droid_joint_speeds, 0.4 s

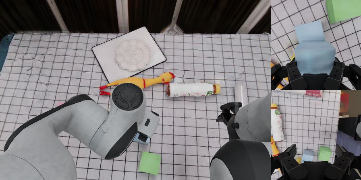R joints 1 -41 1 -153 0 112 44, 332 -238 327, 1 0 -100, -100 -4 -1, 85. L joints -15 5 -16 -145 2 149 38, 395 12 119, 0 0 -100, -90 43 0, 63. Camera 250 -5 857, 36 0 -93, 3 -100 1

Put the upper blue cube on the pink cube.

[0.00, 0.00, 0.00, 0.00, 0.00, 0.00, 0.00, 0.00, 0.00, -0.01, 0.00, 0.00, -0.01, -0.01, 0.01, 0.75]
